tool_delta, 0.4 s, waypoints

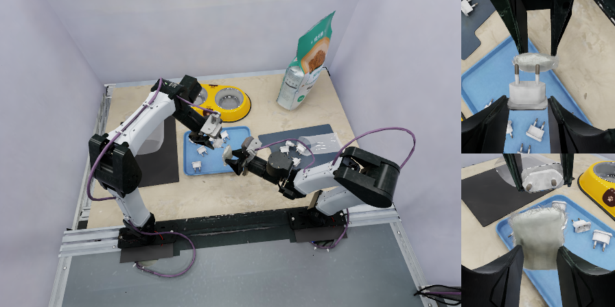R -18 745 403, -86 2 51, 51 -1 86, 34. L -64 692 434, 71 65 -27, -50 18 -85, 38. Camera 889, -2 87 49, 100 2 0

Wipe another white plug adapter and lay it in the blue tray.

R500500500500500500466 L501501499500500500462
